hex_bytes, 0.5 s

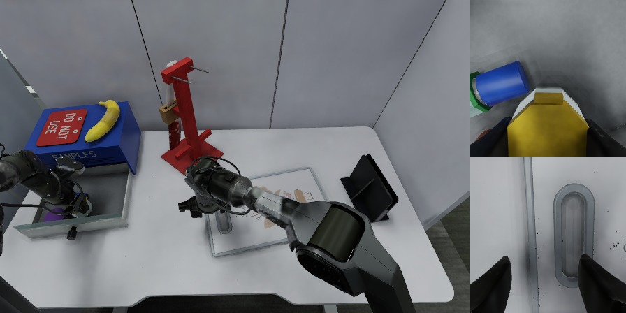R -72 631 323, -3 99 16, 98 0 20, 48. L -455 645 351, 3 99 10, 92 1 -39, 52. Camera 699, -1 78 63, 100 2 0

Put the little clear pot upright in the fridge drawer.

80080080080080080080A7F480483F8018027E5585
